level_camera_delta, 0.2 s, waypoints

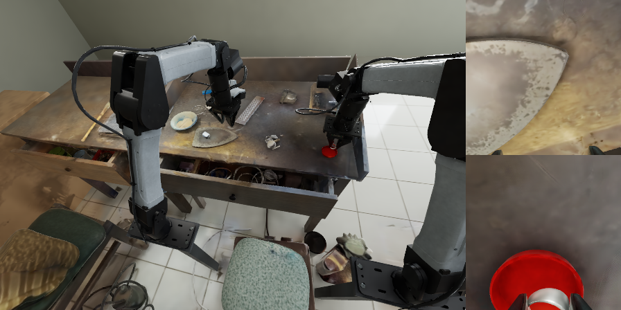R 284 519 418, -1 100 1, 93 1 -37, 20. L -77 455 512, 0 100 1, 85 0 -53, 41. Camera 559, -10 79 61, 99 12 0

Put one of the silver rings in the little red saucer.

R500512498497499499480 L558511481498496501507
